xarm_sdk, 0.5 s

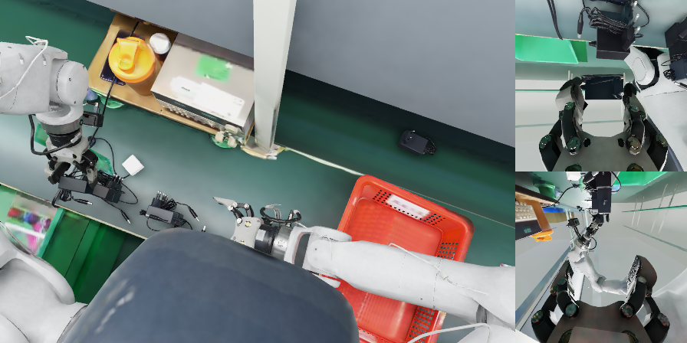R 195 98 200, -8 97 -21, -100 -8 1, 100. L 188 405 150, -60 -9 -79, 16 -99 -1, 65. Camera 192 -13 1002, 17 6 -98, 34 -94 0
right.set_servo_cartesian([195.3, 98.4, 199.5, 178.6, 77.9, -86.8])
right.set_gripper_position(707)
left.set_servo_cartesian([187.9, 405.1, 150.0, -179.4, 37.4, 9.3])
left.set_gripper_position(459)

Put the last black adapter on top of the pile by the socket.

right.set_servo_cartesian([195.1, 98.5, 199.6, 178.6, 77.9, -86.8])
right.set_gripper_position(710)
left.set_servo_cartesian([190.6, 383.9, 123.8, -179.7, 42.7, 0.0])
left.set_gripper_position(167)
